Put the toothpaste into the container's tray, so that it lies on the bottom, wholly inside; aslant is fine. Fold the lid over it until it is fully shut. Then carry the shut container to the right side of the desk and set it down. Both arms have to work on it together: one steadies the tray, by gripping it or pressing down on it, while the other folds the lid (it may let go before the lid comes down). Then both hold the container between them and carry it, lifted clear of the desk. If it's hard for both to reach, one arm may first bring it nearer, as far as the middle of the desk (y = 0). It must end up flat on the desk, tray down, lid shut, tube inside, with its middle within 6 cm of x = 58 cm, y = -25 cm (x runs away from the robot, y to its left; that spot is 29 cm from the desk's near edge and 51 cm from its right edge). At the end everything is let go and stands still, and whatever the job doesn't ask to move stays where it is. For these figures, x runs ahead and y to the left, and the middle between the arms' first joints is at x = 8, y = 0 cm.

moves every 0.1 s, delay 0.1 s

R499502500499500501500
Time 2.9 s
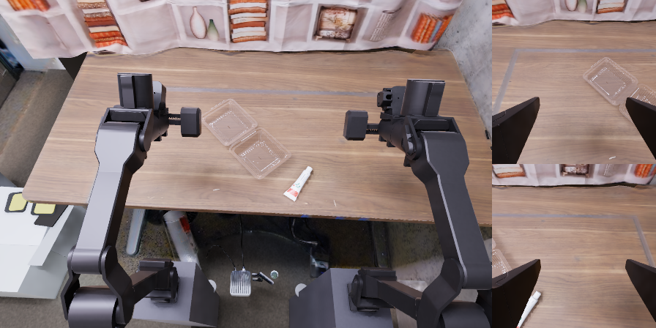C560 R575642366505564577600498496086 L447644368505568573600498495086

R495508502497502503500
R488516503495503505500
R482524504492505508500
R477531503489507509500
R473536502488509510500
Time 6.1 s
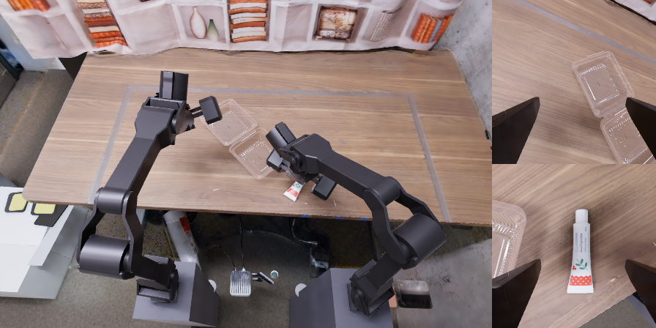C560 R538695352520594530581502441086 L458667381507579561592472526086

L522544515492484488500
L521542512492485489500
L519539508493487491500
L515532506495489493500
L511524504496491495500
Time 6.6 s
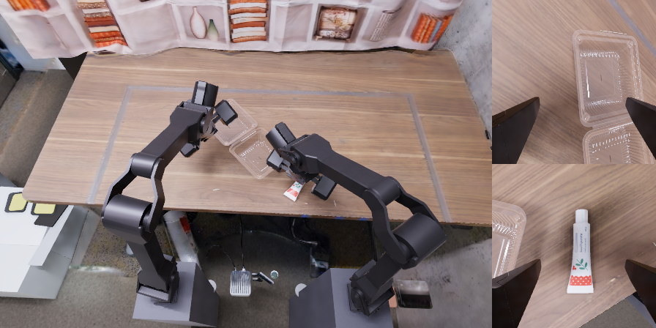C560 R538695352520594530581502441086 L469688386506586551576463553086

L506515502497494497500
L503505501
hold
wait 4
R502505502500500500494 L501504503501500500494
R503510504500500500494 L501509505500500500494
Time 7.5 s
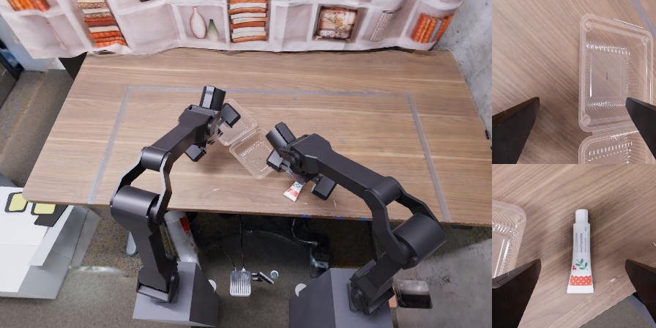C560 R538695352519593530581502441085 L471694387505587549571462560085

R503514505500500500488 L502511506500500500488
R502509503499500500494 L501507504500500500492
R502509503499500499488 L501506504500500500488
R502511505500501499488 L501509505500500500488
R503514505500501500492 L501512506500500500488
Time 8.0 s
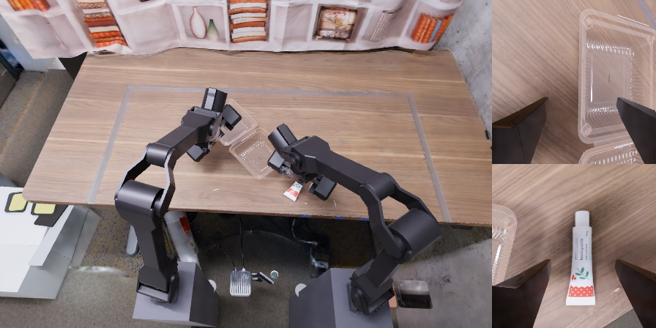C560 R539700354520594529581501441060 L472698389505587549571462560059

R503509503 L501507504
R502508504500500500488 L501507503500500500488
R502511504500500500494 L502509505500500500488
R503515505500500499496 L501511506500500500490
R503509503500500499495 L501507504
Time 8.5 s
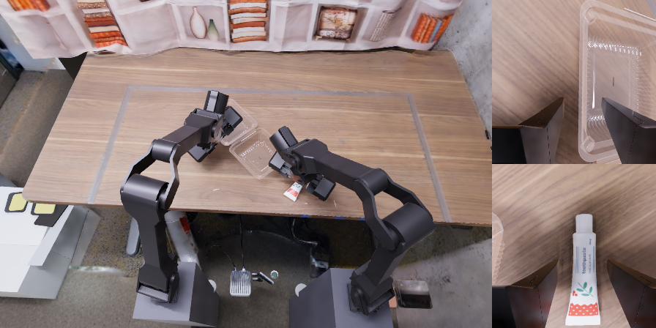C560 R541705356520593529580501440047 L472703392505587549571462560039

R501503501500500500488 L500502502500500500488
R500500500500500500488 L500499500500500500488
R500500500500500500488 L500499500500500500488
R500500500500500500488 L500501499500500500491
R501500500500500500488 L500500500500500500489
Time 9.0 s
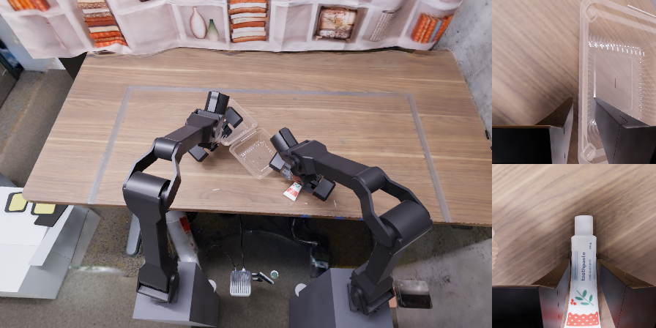C560 R541707356521593529580501441025 L472704392505587549571462560016

R500500500500500500488 L500500499500500500493
R500500499500500500489 L500499500500500500496
R500500500500500500490 L500500500500500500495
R500500500500500500491
R500500500500500500494
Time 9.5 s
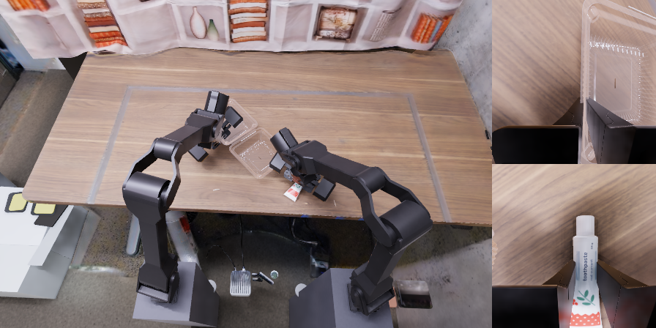C560 R541707356521593529580501441015 L472703393505587550571462559002

R500500500500500500494
R500494500500500500504 L500501500500500500504
R500488500
R500485500
R500487500
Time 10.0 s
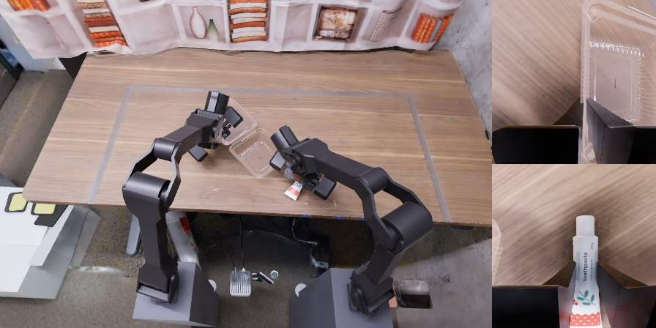C560 R541704356521593529580500441015 L472703393505587550571462559002

R500488500
R500489500
R500492501
R499492501
R499492500
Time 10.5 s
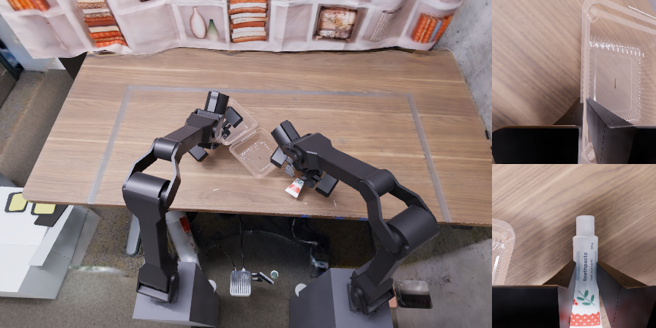C560 R541699356521593529580500441015 L472703393505587550571461559002

R500493500
R500493500
R500494500
R500494500
R500495500
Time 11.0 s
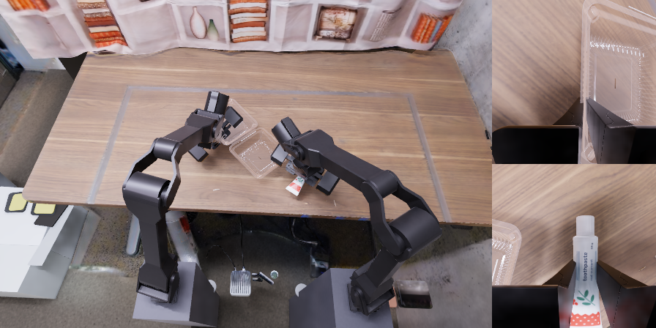C560 R541696356521593529580500441015 L472703393505586550571461559002

R500495500
R499495501
R499495501
R500494500
R500495500
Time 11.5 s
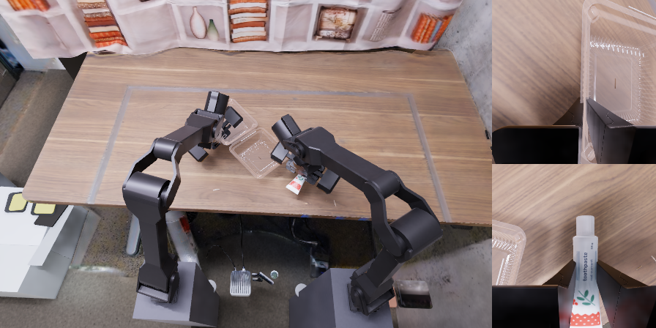C560 R541694356521593529580500441015 L472703393505586550571461559002

R500495501
R500495500
R500495500
R500496500
R500498500
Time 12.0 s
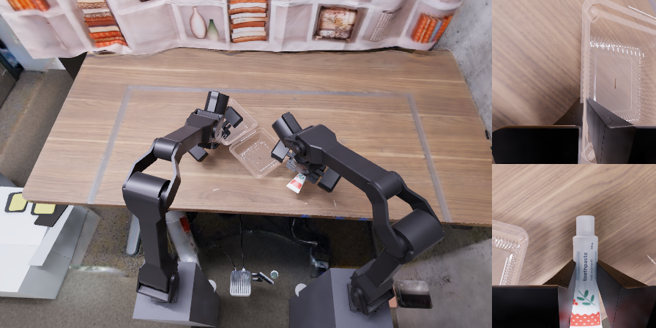C560 R541692356521593529580500441015 L472703393505586550571461559002

hold
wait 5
R497499506499495500500 L502499499500504500500
R495499512497489500500 L504499498500507500500
R496499511497489500500 L504499498500507500500
R496500510498490500500 L506500498500509500500
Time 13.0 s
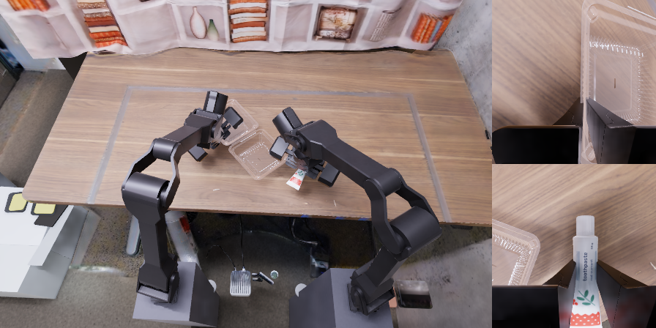C560 R540691359518594529585500448015 L473703392508586550574461556001

R495499512498489501500 L509500497500513501500
R496500511498490500500 L507500496500512501500
R496499511498489500500 L508500497500513500500
R495499512498488500500 L509501497500514500500
R496499510499489501500 L507501498500512501500
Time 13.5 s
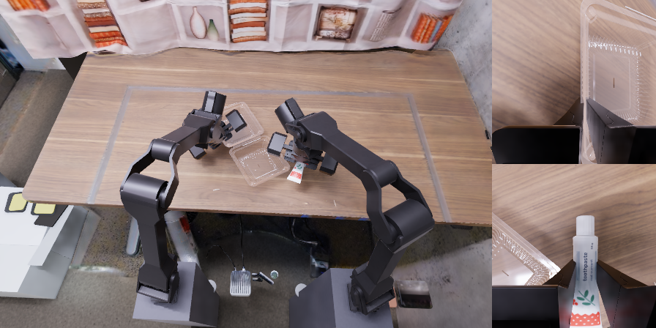C560 R538691365512595528593499464015 L476703392517586547583461540001

R496500510499489501500 L509500498500512501500
R495500512499488500500 L510500498500514501500
R496499511499489500500 L509500498500512500500
R496499510499489500500 L509501498500512500500
R495500512499487500500 L510501499500514501500
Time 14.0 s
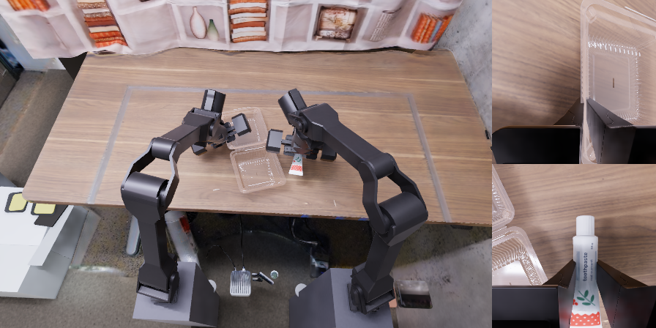C560 R536690371505596528599500483015 L480703391527586543590462521001

R496500510500489500500 L509501499500512501500
R496499511501489500500 L509501499499512501500
R496499512501487500500 L511500499500514500500
R496500510500488500500 L510500499500512500500
R496499510500489501500 L508501499500509500500
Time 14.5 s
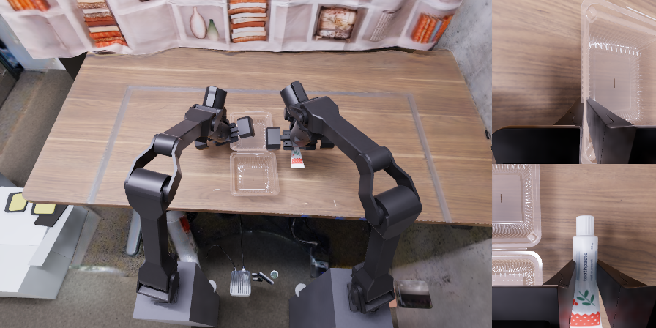C560 R534690377498596529600500505015 L485703391536586536592462501001

R495499511501488501500 L506501500500507501500
R495499511501488500500 L506502499500507501500
R496500510501490500500 L504501499500504500500
R497500509501491500500 L502500499
R497499509501490500500
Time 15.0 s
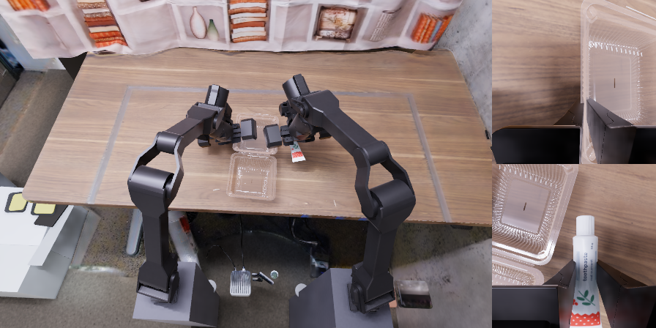C560 R531690382492595529597501523015 L488703391539586532592462492001

R497499508501491500500
R497499507501492500500
R497500506501493500500
R498500506501494500500
R498501505501494500500
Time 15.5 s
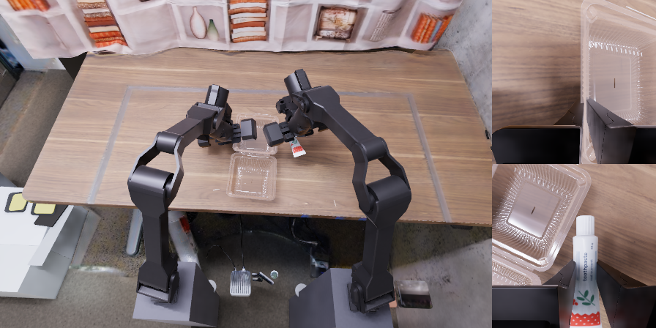C560 R530689386488595529593501537015 L488703391539586532592462492001

R498500505501495500500
R497500504501495500500
R499500503501497500500
R499500503501496500500
R498500503501495500500
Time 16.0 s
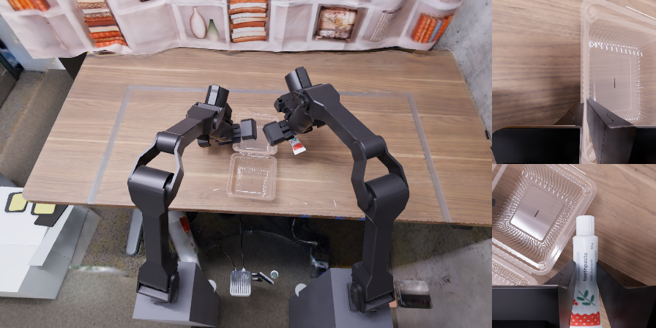C560 R529689388485594530590500544015 L488703391539586532592462492001

R498500505501495500500
R498500505501496500500
R498500504501496500500
R499500504501495500500
R498500504501495500500
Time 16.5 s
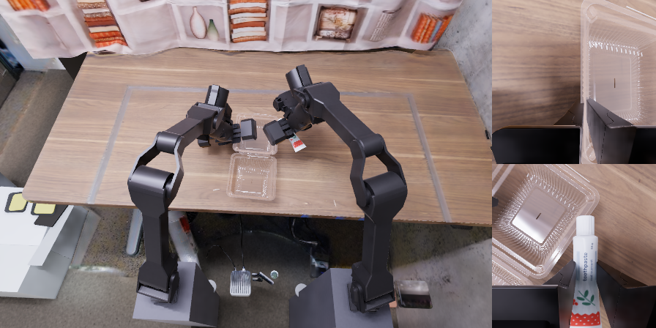C560 R528689390483594531586499551015 L488703391539586532592462492001

R498500504501495500500
R499500502 L500500501500500500529
L500500501500500500529
L500500500500500500520
L501498501
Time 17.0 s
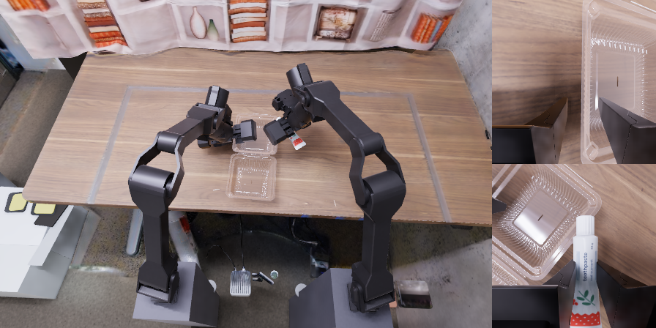C560 R527689392481593531583499555015 L487704390538587531592462492031

hold
hold
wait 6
L497495498
L495490496
L494487494
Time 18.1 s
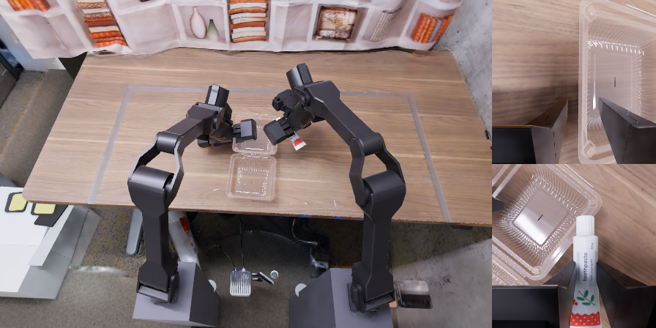C560 R527689392481593531583499555015 L487702390538587531592462492031

L494488494
L494488494
L495490495
L497489496
L498487497
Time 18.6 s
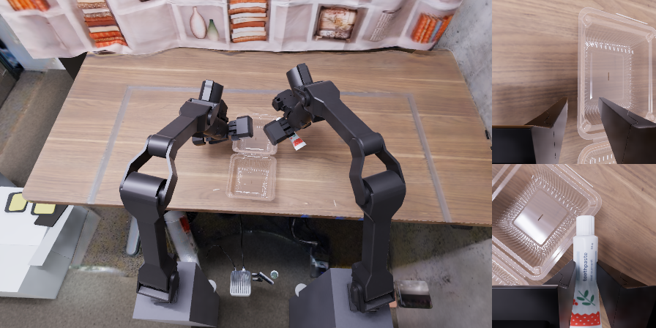C560 R527689392481593531583499555015 L484696388538587531592462492031

L497486497
L498488498
L499494493501499501494
L501498488502499502494
L501500485502499502500
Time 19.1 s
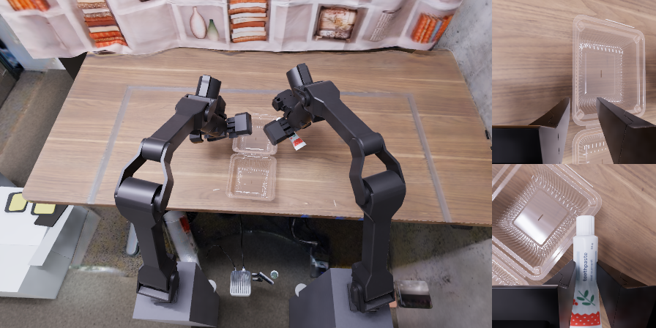C560 R527689392481593531583499556015 L484691386538587532592463491024

L501500485501498502500
L501499485501498502500
L501500485502499502500
L500499485502499502500
L500499487
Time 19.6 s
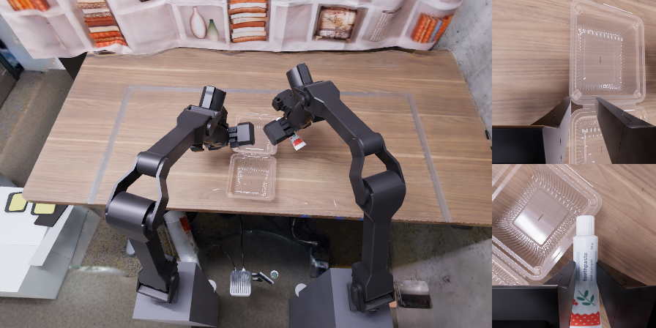C560 R527689392481593531583499556015 L484690378534587536594467492024

L501499488502499501494
L501500486502499501494
L500501485502498502500
L500500485502498502500
L500499485503499501500
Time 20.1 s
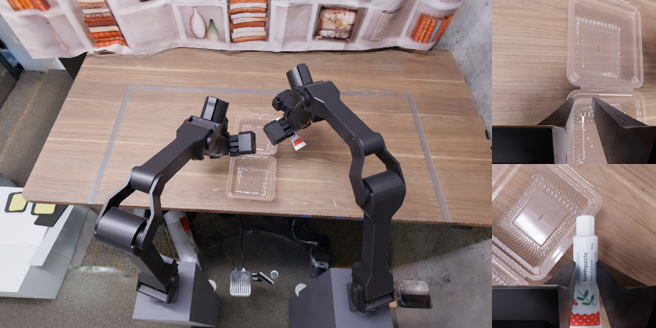C560 R527689392481593531583499556015 L484689371531586540595469493018

L501499485502499501500
L501499486502499501500
L500499488
R494501502 L500500487502499501494
R488502504 L500501486503499501494
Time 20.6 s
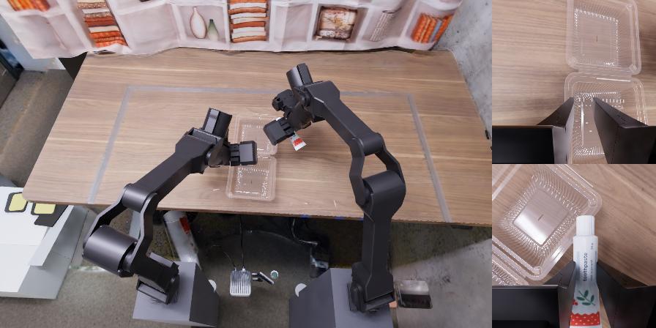C560 R527689392481593531583499556015 L485688364529585544595471492017

R486502504 L501502484
R486501504 L501501485502500501500
R486501504 L501501485503500501500
R486502504 L501502485503500501500
R486502504 L501501486
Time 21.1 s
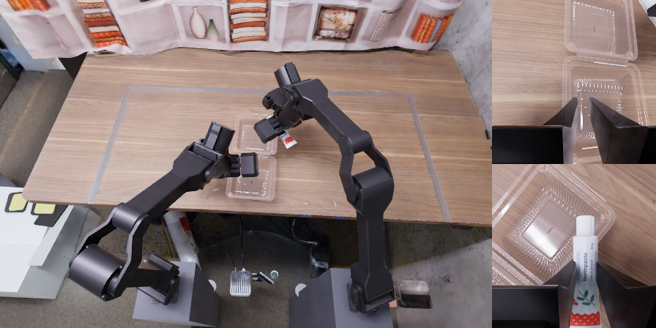C560 R520690394481593530583499556015 L485688357528583548596473491012

R488501503 L500501487502499501500
R489501504499501500500 L501501487503500500500
R487502504 L501502486
R486502504 L501502485502501500500
R486502504 L500501485503501500500
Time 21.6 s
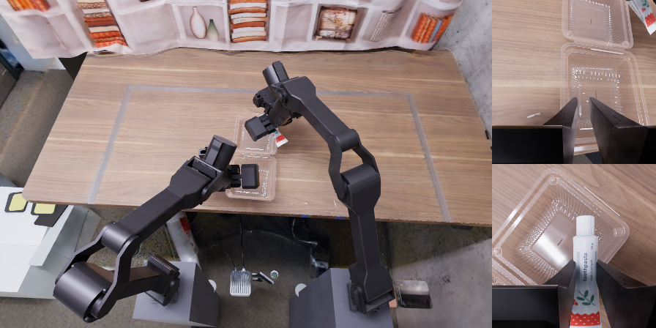C560 R514691396481594530583499555015 L485688350528581551596473490012

R487502504 L500501485
R487501504 L501501485502500500500
R487501504 L501501485503500500500
R488501503 L500502487
R491504502 L501502488503501500495
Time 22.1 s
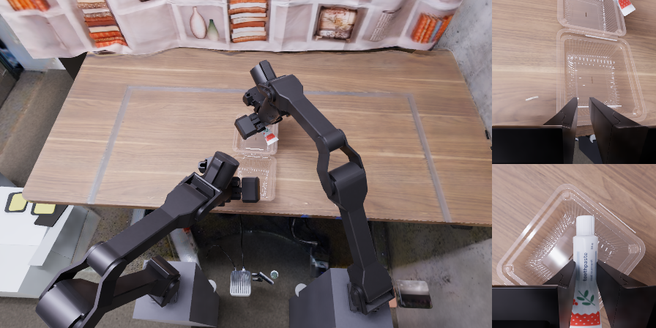C560 R507692398481594530583499555015 L486688343529579555596474487012

R493507502 L502502486503502499495
R494507503 L502504485503502499495
R494507503 L502502486503502499500
R494507503 L502503486503502500500
R493507502 L502502485503502499500
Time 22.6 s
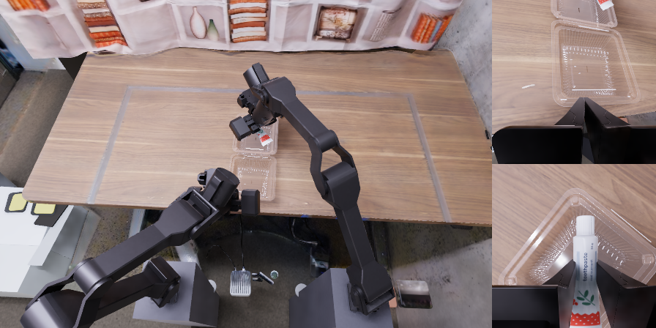C560 R503695399481594530583499555015 L486689336532575558595473482000

R494507502 L501503486
R497506501 L504507493502501499500
R499505500 L506511498503500499500
R500506500 L507513500503500499500
R500506500 L507514499502500499500
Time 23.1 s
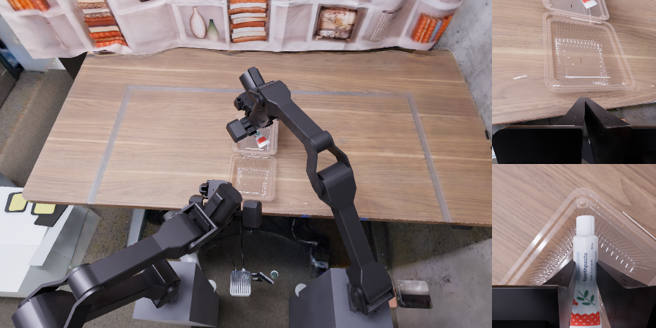C560 R501699400481594529583499555015 L488692332535571561594473479000

R501505501 L507514500502500498500
R501505501 L507514500503499498500
R500505500 L507513500503499499500
R500506500 L507512500502500499500
R500509500 L504510500
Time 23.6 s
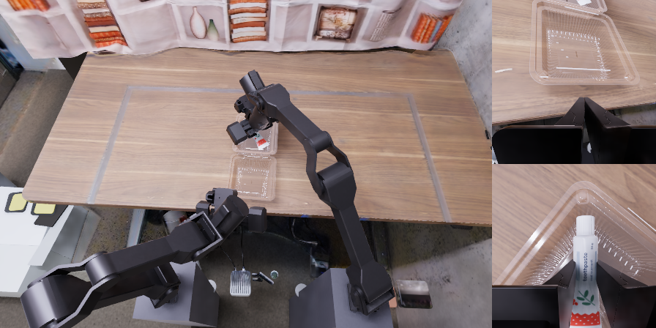C560 R501702400481594529583499555015 L492698332536567564593471478000

R500513500 L501509500
R500511500 L499506500
R500503500500500501521 L499503499
R500500500500500501521
R501500500500500500512 L499502499
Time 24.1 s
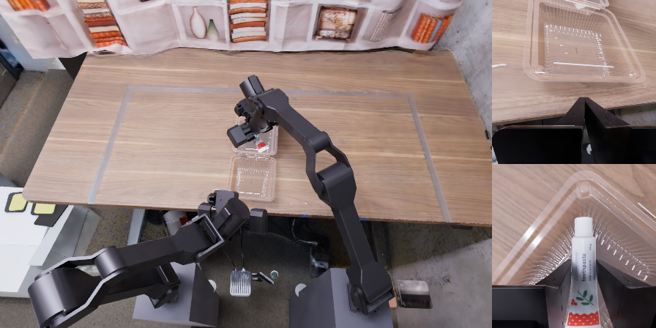C560 R501706400481594530583499555031 L493701332537567565593471478000

hold
hold
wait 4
R501494500
R501489498
R501484498
